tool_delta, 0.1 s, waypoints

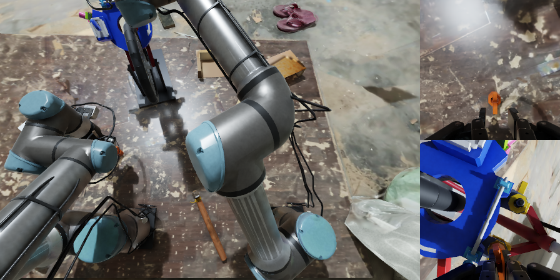R -266 355 679, -22 68 70, -57 -67 47, 12. L -395 669 225, 0 100 0, 99 0 -11, 33. Camera 780, 2 93 36, 100 -2 0

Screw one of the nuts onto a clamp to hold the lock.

R500500498500501521488 L500500501500500500501
